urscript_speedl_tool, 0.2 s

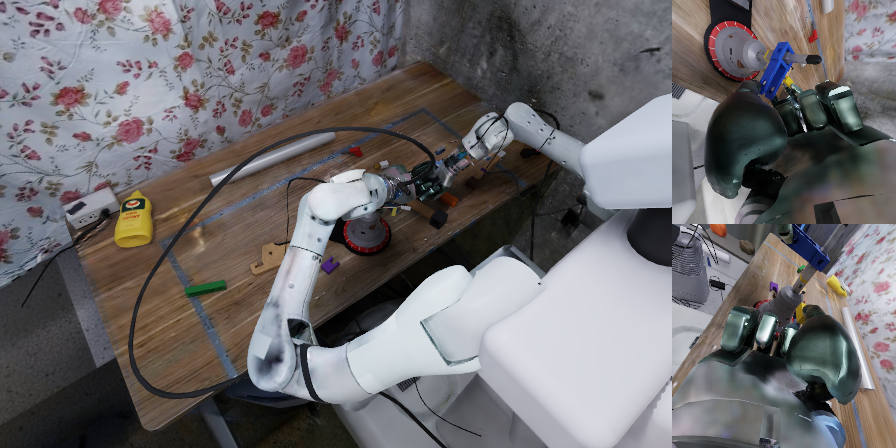R 160 862 749, -99 4 -16, -4 -100 1, 15, tips 44 -144 240, 43 -169 240, 37 -138 147, 59 -137 142, 72 -143 123. L 125 808 643, -28 88 38, 75 -5 66, 21, tips -31 156 229, -31 189 229, -9 153 138, 12 156 132, 27 165 118. Camera 1002, 0 81 59, 100 0 0

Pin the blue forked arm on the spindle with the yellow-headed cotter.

speedl(in_tool([0.000, 0.000, 0.000, 0.00, 0.00, 0.00]), a=5) # right
rq_move(255) # right
set_thumb([0.000, 0.000, 0.000]) # right
set_index([0.000, 0.000, 0.000]) # right
set_middle([0.000, 0.000, 0.000]) # right
set_ring([0.000, 0.000, 0.000]) # right
set_little([0.000, 0.000, 0.000]) # right
speedl(in_tool([-0.012, -0.002, 0.020, 0.00, 0.00, 0.00]), a=5) # left
rq_move(255) # left
set_thumb([0.000, 0.000, 0.000]) # left
set_index([0.000, 0.000, 0.000]) # left
set_middle([0.000, 0.000, 0.000]) # left
set_ring([0.000, 0.000, 0.000]) # left
set_little([0.000, 0.000, 0.000]) # left
